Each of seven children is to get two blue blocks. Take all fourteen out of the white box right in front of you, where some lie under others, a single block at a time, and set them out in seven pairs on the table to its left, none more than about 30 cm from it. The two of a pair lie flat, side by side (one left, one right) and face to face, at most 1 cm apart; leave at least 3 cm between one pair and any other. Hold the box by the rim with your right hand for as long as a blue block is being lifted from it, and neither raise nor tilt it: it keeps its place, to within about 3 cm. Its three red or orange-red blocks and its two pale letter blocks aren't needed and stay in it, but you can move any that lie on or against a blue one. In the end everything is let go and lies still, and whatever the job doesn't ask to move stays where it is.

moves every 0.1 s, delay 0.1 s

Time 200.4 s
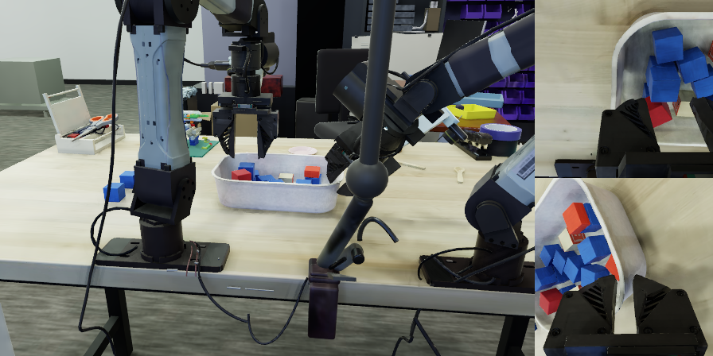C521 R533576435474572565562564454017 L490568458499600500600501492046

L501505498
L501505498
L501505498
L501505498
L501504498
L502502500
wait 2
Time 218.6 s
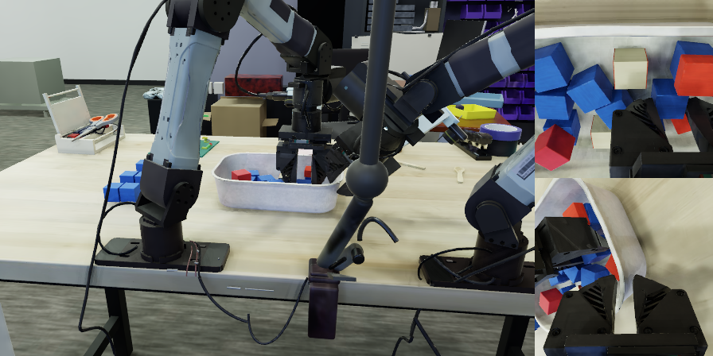C521 R533576435474572565562564454017 L520584452499600499599501484029

L503435502504500495490
L496431505503500496490
L488434507501500499490
L476453515498499502490
L467469521496500504490
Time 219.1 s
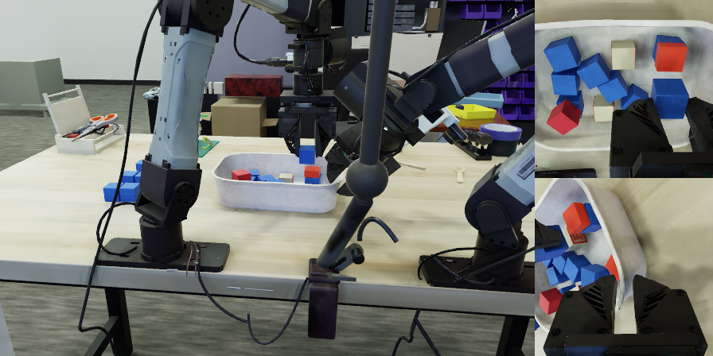C521 R533576435474572565562564454017 L521565457504600505599497486029

L469485517494501505490
L469494518494503505490
L471494520496504503490
L472491522498504501490
L469490526500503500490
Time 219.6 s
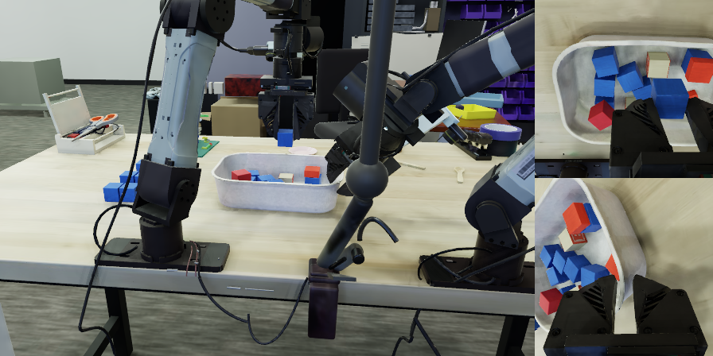C521 R533576435474572565562564454017 L509560466500600500599500489029

L468492525500504500490
L470494523499504500490
L468495523499504500490
L466495523500504500490
L466495522500504500490
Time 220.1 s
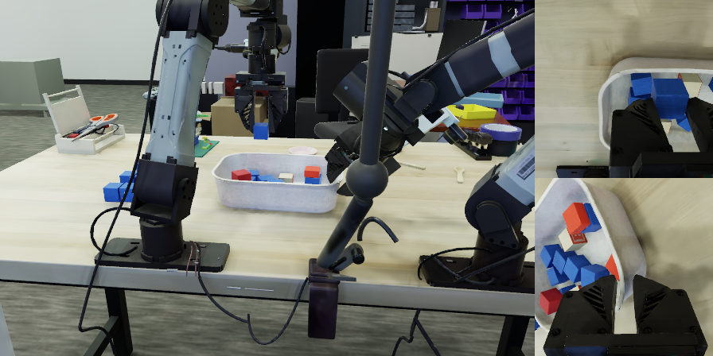C521 R533576435474572565562564454017 L496560477500600500600500491029

L465496521501504500490
L464497522501504500490
L464499520501504499490
L463501522502504499490
L463503522503504499490
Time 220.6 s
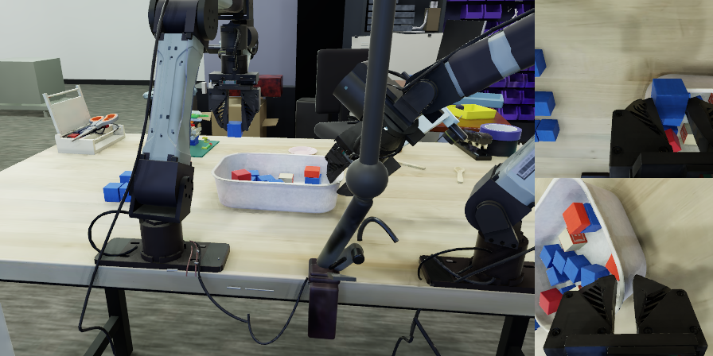C521 R533576435474572565562564454017 L479561485500600499600500493029

L464504525504504499490
L477501521504505499490
L478507517503505499490
L476513512502504499490
L471519509501503499490
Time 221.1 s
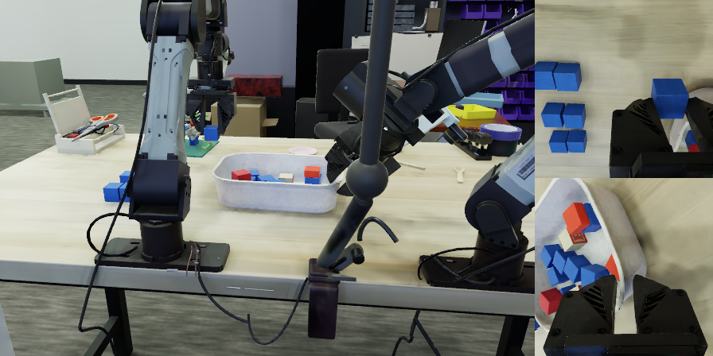C521 R533576435474572565562564454017 L467565491500600500600500492029

L469528507
L473531507
L483526509501504499490
L491522510502504499490
L495519510503504499490
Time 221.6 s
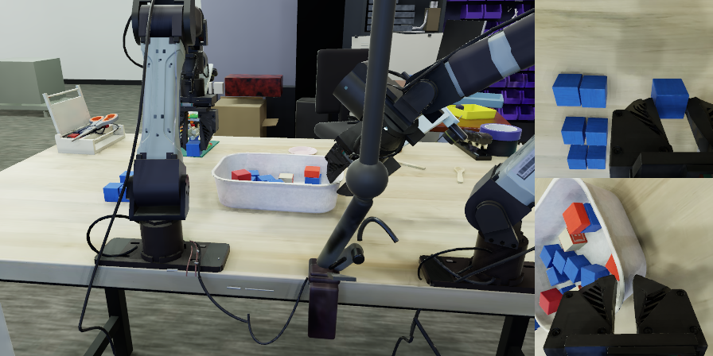C521 R533576435474572565562564454017 L456576491500600497600500493029

L497518507503503499490
L497514506502503499490
L498511506
L499509507
L499510505
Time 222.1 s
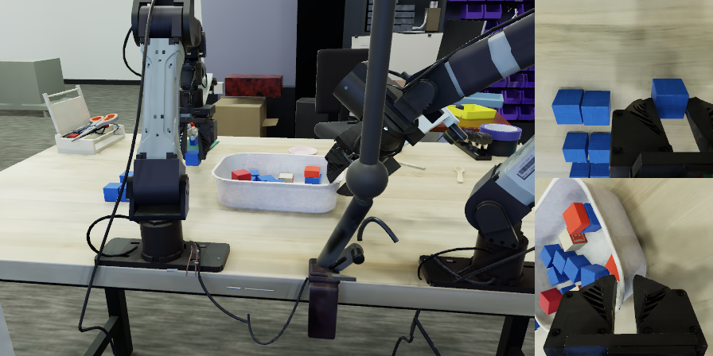C521 R533576435474572565562564454017 L456581492500600498600500491029

L499511503
L499509503
L499508503
L499507503
L499506502
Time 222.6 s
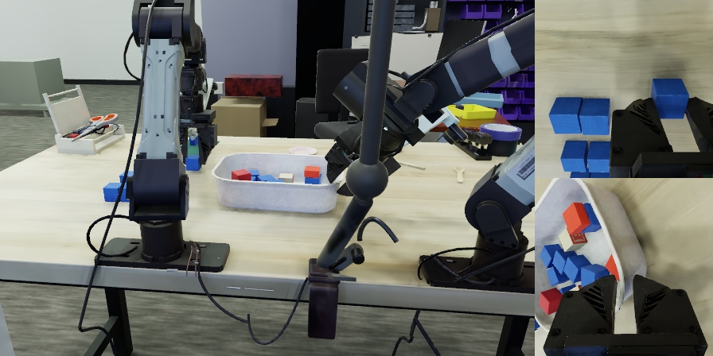C521 R533576435474572565562564454017 L456584492500600499600500491029

L499504502
L499502502
L499502502
L499501502
L499502501
L499501501
L499502501
L499501501
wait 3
L500501501
L500501501
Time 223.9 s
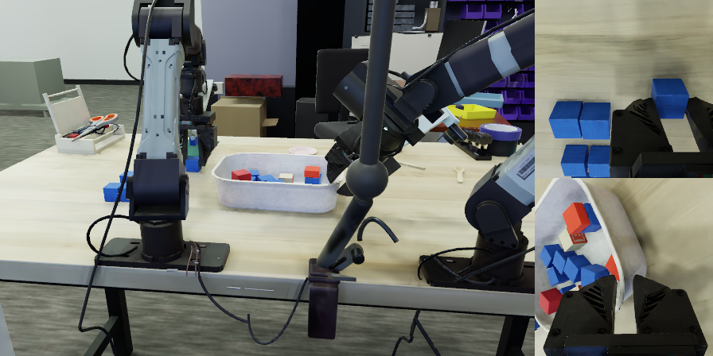C521 R533576435474572565562564454017 L455585492500600499600500490029

hold
hold
hold
L501501501500500499525
L501500501500500499525
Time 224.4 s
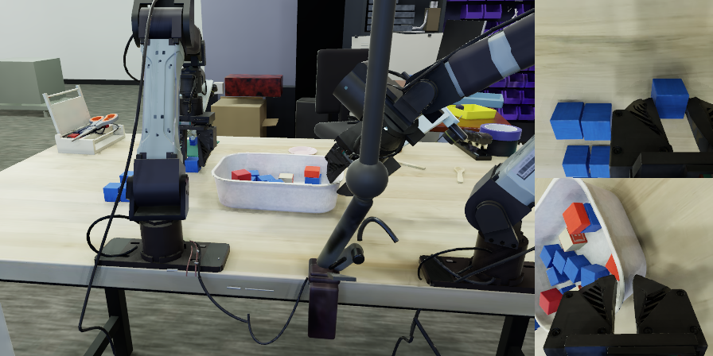C521 R533576435474572565562564454017 L455585492500600499599500490032

L501500501500500500518
L501499502
L501499502
L501499502
L502482503502500500500
L503465505504500500500
L513447503505499500500
L523433501507498500500
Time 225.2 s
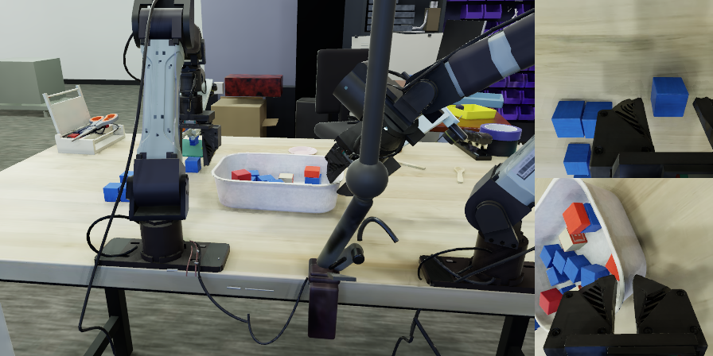C521 R533576435474572565562564454017 L455582494500600500599500490053

L536433488506495501494
L548435478504493502494
L548453469502492503500
L541469466500490503500
L532482463498488504500
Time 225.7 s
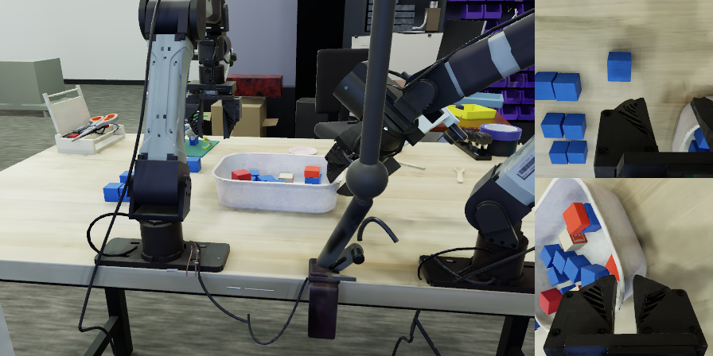C521 R533576435474572565562564454017 L473565489498600504600502491048

L518488471498489503500
L518489473500489503500
L523488474503490503500
L526486473504490503500
L532487472506491502500
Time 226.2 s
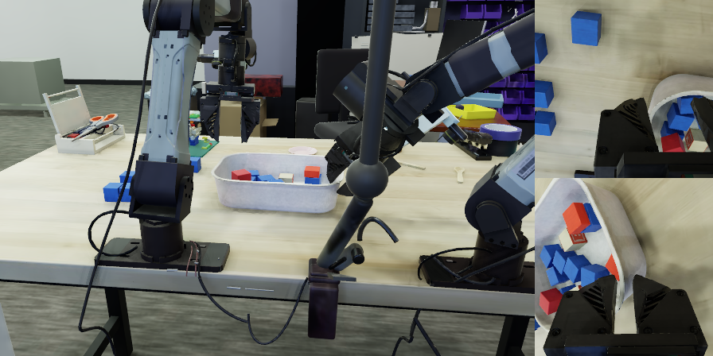C521 R533576435474572565562564454017 L481566479495600498600505500048

L530490472507490502500
L520492477506490502500
L518497480506490502500
L515503483506490502500
L509502486505492502500
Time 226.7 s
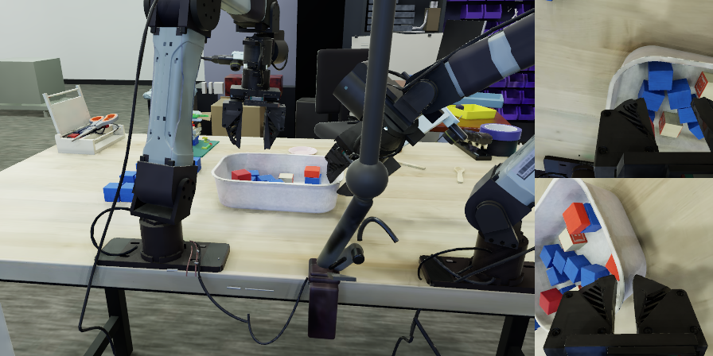C521 R533576435474572565562564454017 L493567468493600499600507506048

L506505493505494501500
L504505500506495500500
L502506501506497500500
L499504502505497501500
L498502504504498501500
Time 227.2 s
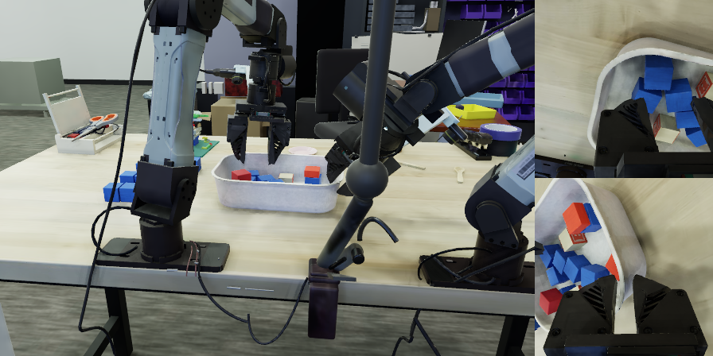C521 R533576435474572565562564454017 L494574464491600498599509511048

L497501505504498501500
L496502503502498502500
L495504502
L494505501
L492507501500499503500
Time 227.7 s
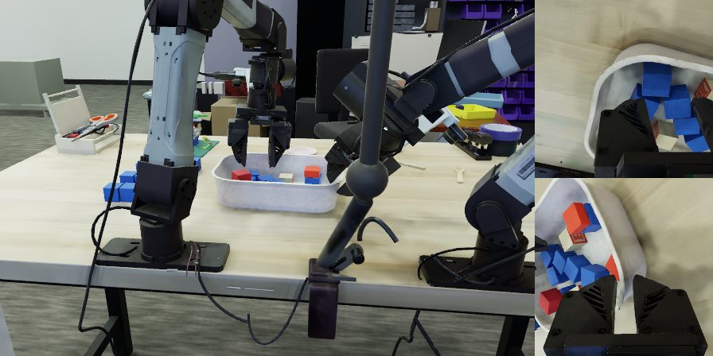C521 R533576435474572565562564454017 L495576466492600499599508511048

L492506500499499503500
L494503501
L495500501
L496499500
L496498500
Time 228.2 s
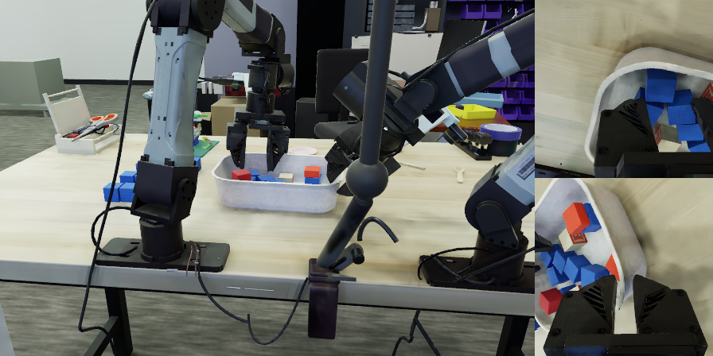C521 R533576435474572565562564454017 L494578466491600498599509512048

L496498501
L496498500
L496498500
L496498500
L496498500
L496498500
L496498500
L497498500
L498498499
L499499499
L499498499
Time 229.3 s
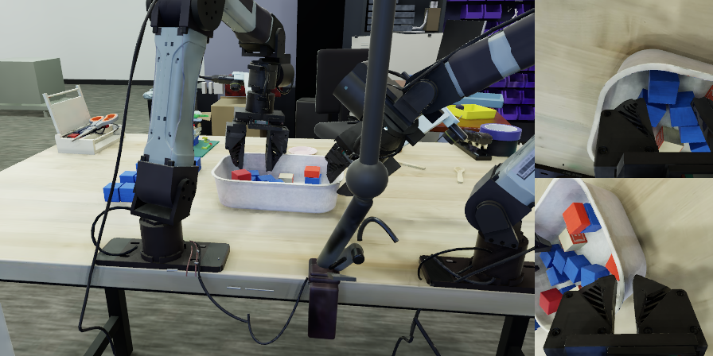C521 R533576435474572565562564454017 L493578466490599499599510512048

L499499499
L499499499
L500498499
L499498499
L499499499
L500499499
L500499499
L498503498
L496507498500502500500
L496507498
L498507500
L500506503
L501506503
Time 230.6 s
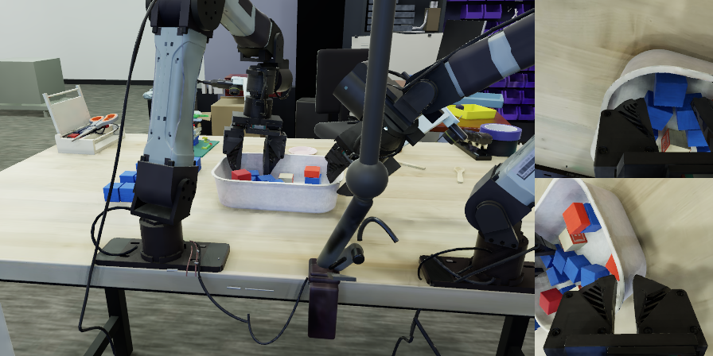C521 R533576435474572565562564454017 L492581465489599498599511511048

L500507502
L501507502
L501507502
L501507502
L501505501
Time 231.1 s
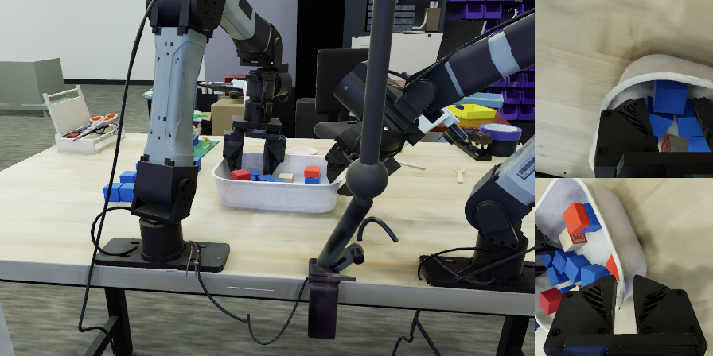C521 R533576435474572565562564454017 L492583465489599499599511511048

L500504501
L500503500
L500503500
L500503500
L500503500
L500503500
L500503499
L500503499
L500502499
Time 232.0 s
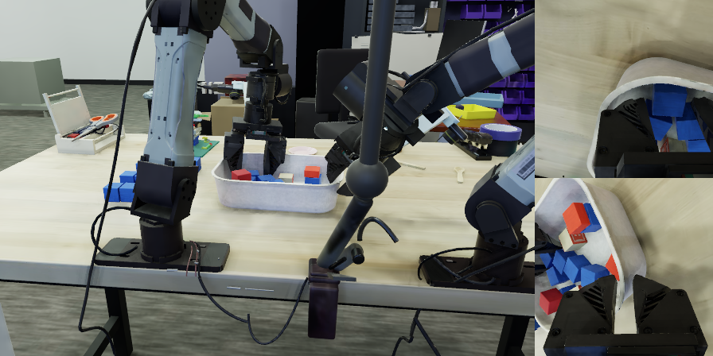C521 R533576435474572565562564454017 L492583466490599499599511511048

hold
hold
L500501500500500500470
L500501500500500500470
L500501500500500500484
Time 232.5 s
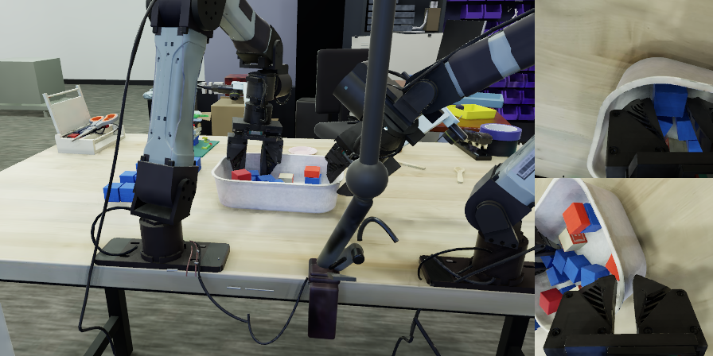C521 R533576435474572565562564454017 L492584466489599499599511511032

L500501500500500500488
L500501500500500500488
L500501500500500500488
L501485501502500499490
L501468503503500498490
L501453504504500498490
L500440505505500497490
L498442503505492498490
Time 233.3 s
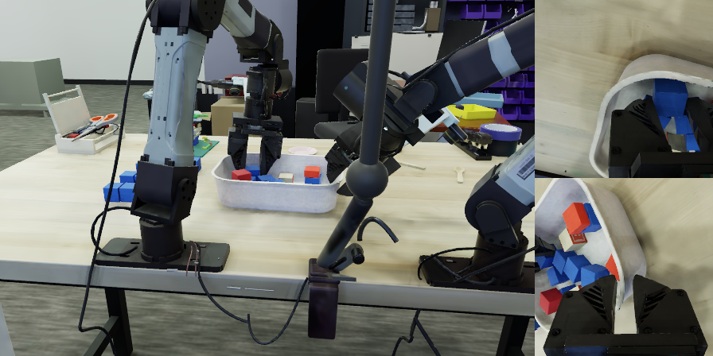C521 R533576435474572565562564454017 L492579467490599500599510511030

L495449498502484499490
L492462496498477500490
L490470496495473501490
L489474500495471501490
L489476502495471500490
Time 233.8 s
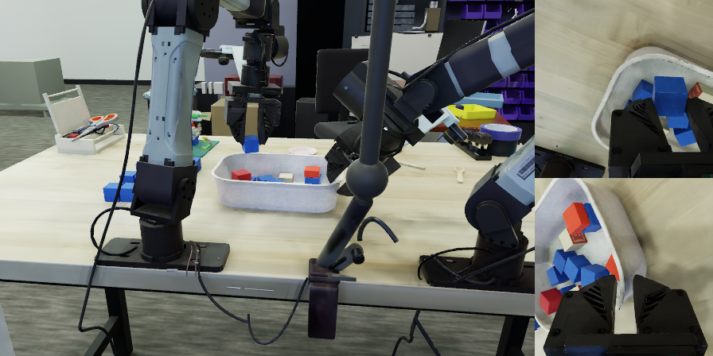C521 R533576435474572565562564454017 L491564470491600502595508530030

L487477504496471500490
L486477507497471499490
L485481509497470498490
L484486510497470498490
L483490512498471497490
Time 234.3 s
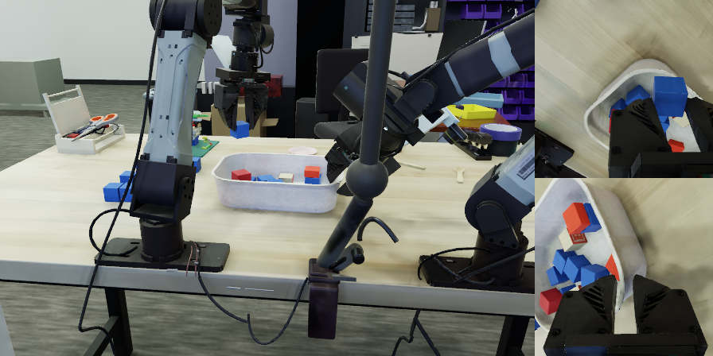C521 R533576435474572565562564454017 L484558478490599498579509560030

L482493513500471497490
L482495514501472496490
L482496515501471496490
L482500515500472496490
L482503513498471497490
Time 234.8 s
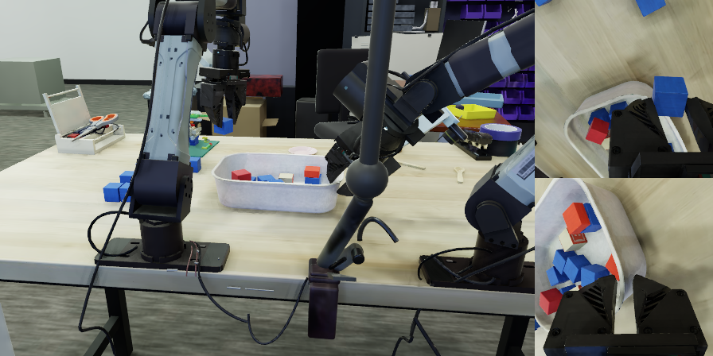C521 R533576435474572565562564454017 L474558486492600497554507584030

L485509512497472497490
L488512513498471497490
L494520506497471497490
L499526501498471497490
L503529500500478497490
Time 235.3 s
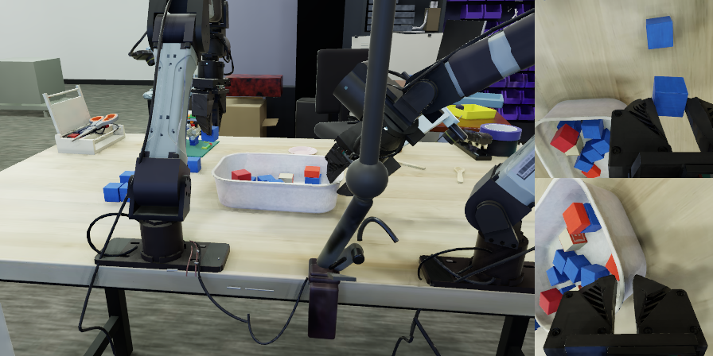C521 R533576435474572565562564454017 L465566491494599492523510597030

L506531500501485496490
L506525504503491496490
L506518507504495497490
L505512508504496497490
L505509506503497497490
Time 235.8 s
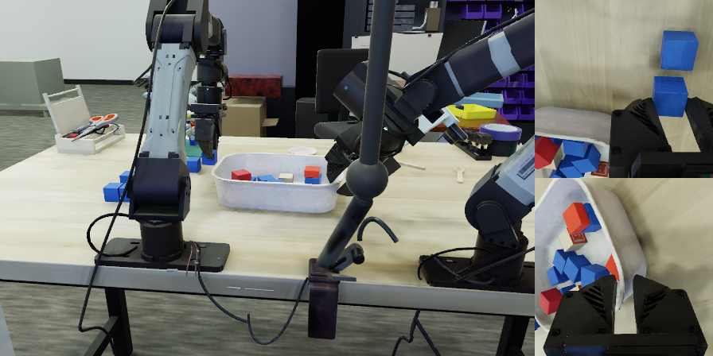C521 R533576435474572565562564454017 L465580490496599489510512599030

L503507503502498497490
L501506501501499497490
L499505500500499497490
L499504500
L500503500
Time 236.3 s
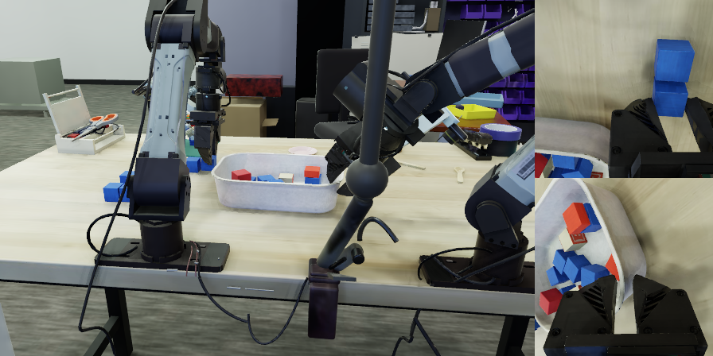C521 R533576435474572565562564454017 L464583491496599491509510599030

L501504498499501497490
L501504498499501497490
L502503497499501497490
L502501497499500497490
L503501497
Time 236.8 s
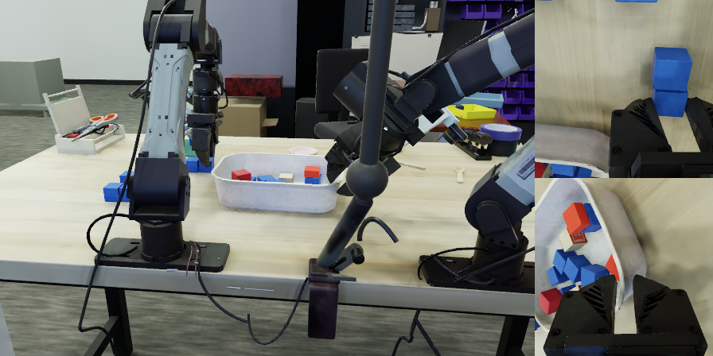C521 R533576435474572565562564454017 L463584492496600491510509599030

L503501497
L503501497
L503500497
L503500498
L503500498
L503500498
L503500498
L503500498
L503500497
L503500497
L503500498
L503500497
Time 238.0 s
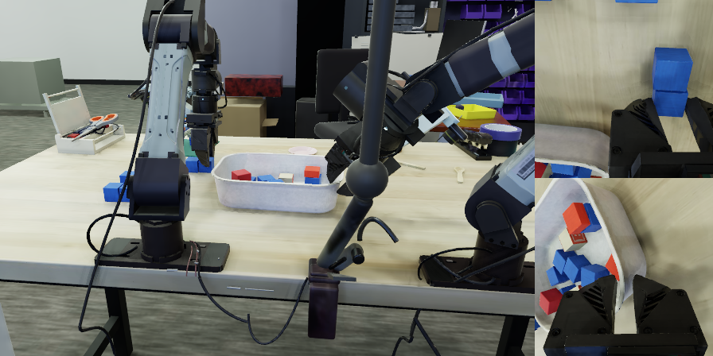C521 R533576435474572565562564454016 L463584492498600491509509599030

L503500498
L503500498499500499524
L503500498499500499524
L503500498499500499517
L502500498
L501500498
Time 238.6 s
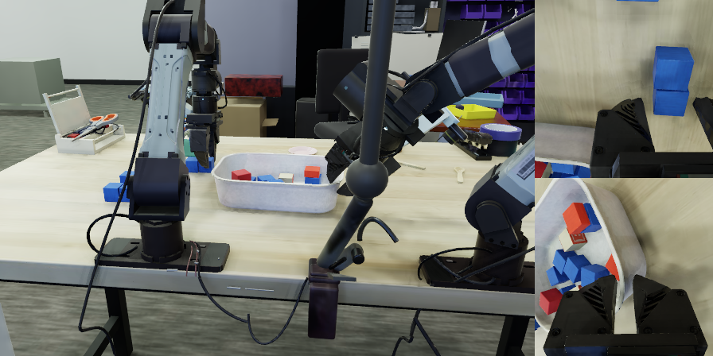C521 R533576435474572565562564454016 L463585491498600491509509599053

hold
L502484500501500500500
L503468501
L514450498503504500500
L525435495505508500500
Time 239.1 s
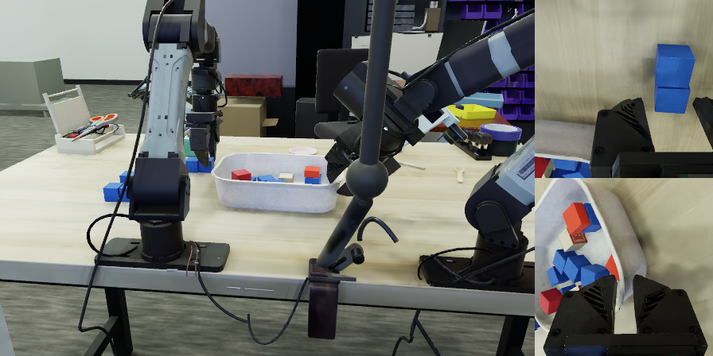C521 R533576435474572565562564454016 L463580492499600492509508599053

L534442484504511500494
L540447476502513500494
L537454474502513500500
L533465471500511501500
L532474468500510501500
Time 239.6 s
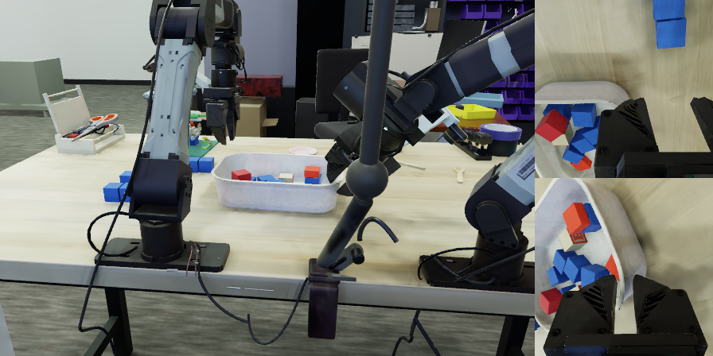C521 R533576435474572565562564454016 L476568488498600493523507597047

L532479464499510501500
L522483471499507501500
L523484474502507500500
L527485475504508499500
L530485475505508499500
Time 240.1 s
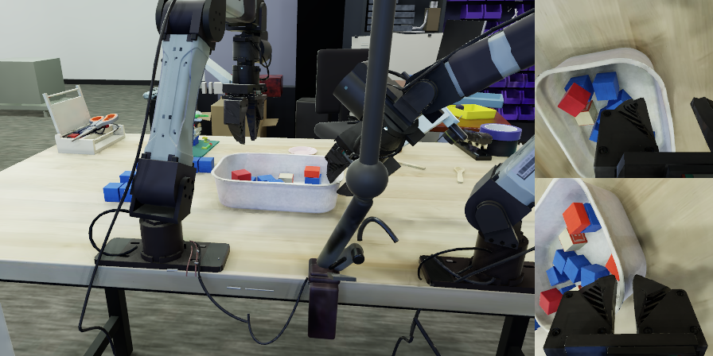C521 R533576435474572565562564454016 L488566477496599490537511592047

L535483475506510498500
L534485474506510498500
L528487472505509498500
L526488469504510498500
L526488468505510498500
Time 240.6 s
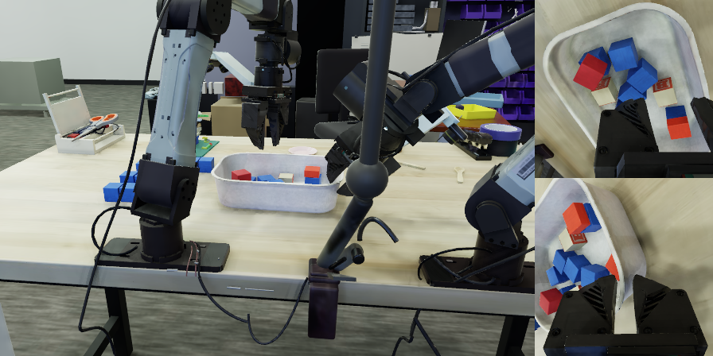C521 R533576435474572565562564454016 L501565464494599491553510584047

L524488470504509498500
L523490468504510497500
L521493467504510497500
L516493473504508497500
L515498476504507497500
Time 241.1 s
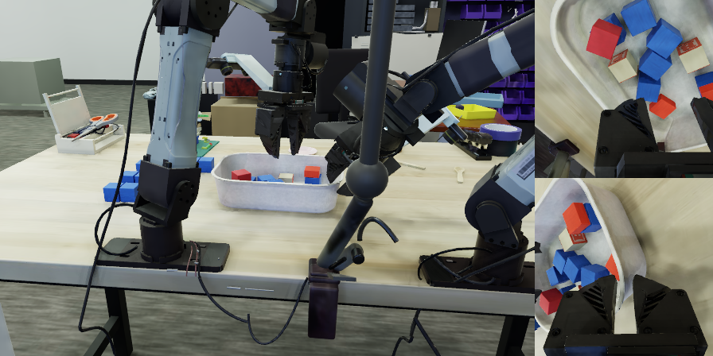C521 R533576435474572565562564454016 L509566451492599492565511575047

L514503480504505497500
L509503485504503497500
L508505493504501497500
L508506499504499496500
L507507501504499496500
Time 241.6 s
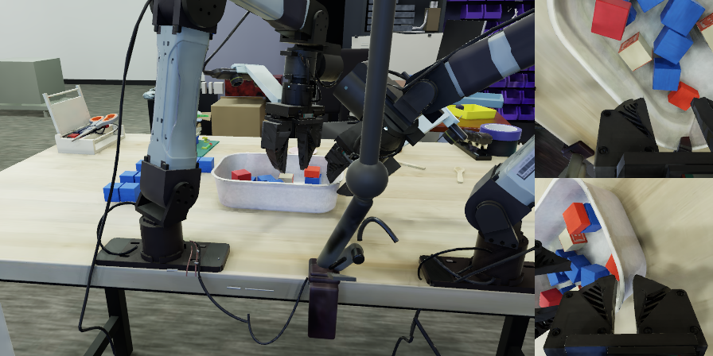C521 R533576435474572565562564454016 L512571443491599492571512570047

L505506502503499497500
L504504504503498498500
L503502504502498498500
L501503503
L500505502500499500500
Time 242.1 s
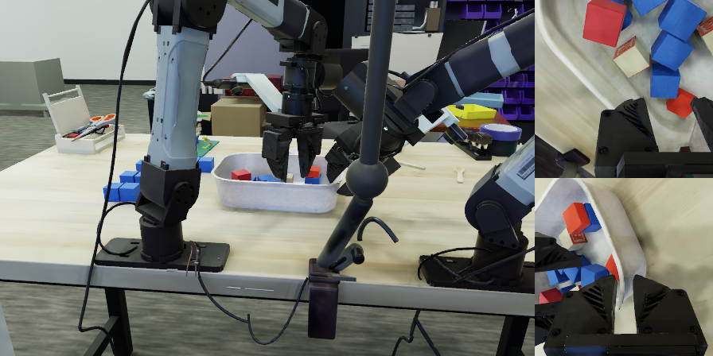C521 R533576435474572565562564454016 L512575444493599493571510570047

L499506503
L498505504500499501500
L499503502
hold
hold
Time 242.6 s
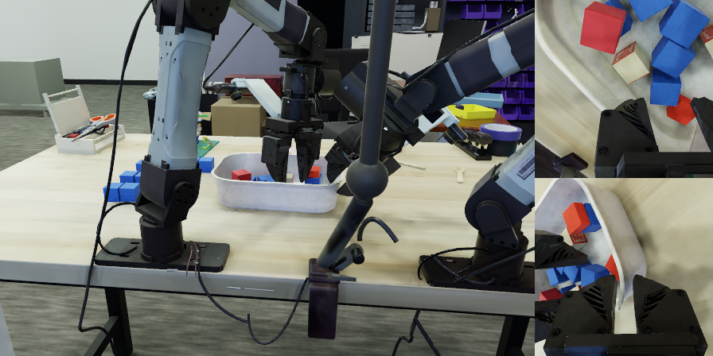C521 R533576435474572565562564454016 L512578444492599492570511571047

hold
hold
L499498501
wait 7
L499503499
L499507498
L499508498
L500509498
L501509500
L502509501
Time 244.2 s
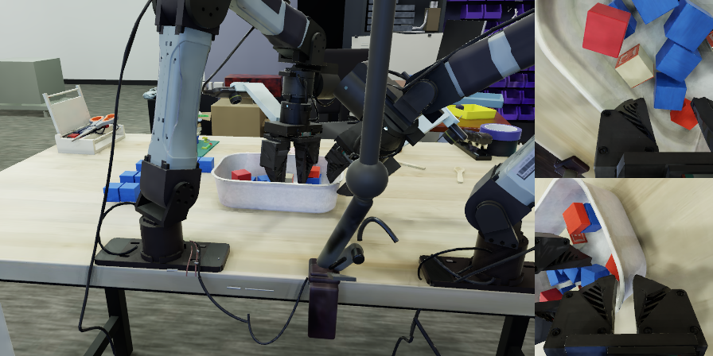C521 R533576435474572565562564454016 L511580443491599492570512571047

L502509501
L503509502
L502509501
L502509501
L501507500
